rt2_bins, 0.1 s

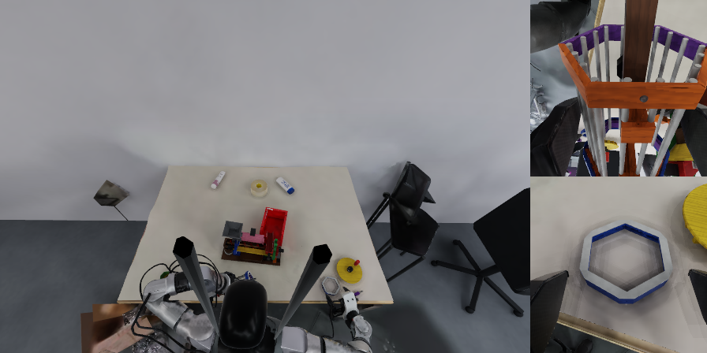R 199 -348 26, 83 31 -47, 36 -93 0, 81. L 177 77 109, 15 -41 -90, 93 36 -1, 67. Camera -49 -47 1061, 65 3 -76, 6 -100 1

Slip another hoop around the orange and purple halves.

0 132 130 125 128 128 128 4 128 128 128 128 128 128 171
